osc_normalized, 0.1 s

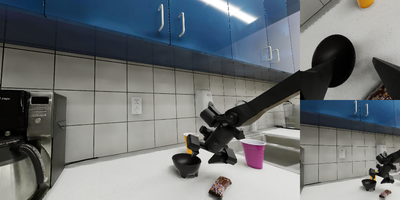R 446 26 66, 64 4 -76, -36 -86 -35, 71. Camera 51 407 286, 93 -35 8, -35 -94 -2

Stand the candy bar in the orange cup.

[-0.099, -0.028, 0.038, 0.081, 0.166, -0.121, -1.00]
